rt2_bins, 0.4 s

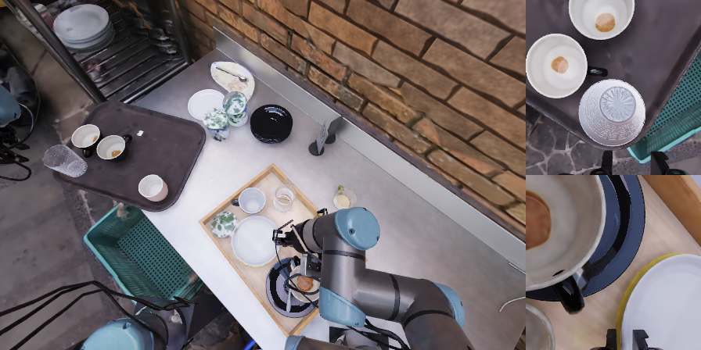R 272 -43 50, 0 37 -93, 1 93 37, 16. L 396 694 177, 9 4 -100, -92 -37 -10, 34. Camera 165 3 766, 39 5 -92, 13 -99 0

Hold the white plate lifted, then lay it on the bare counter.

0 128 129 125 128 128 128 207 128 128 128 128 128 128 157
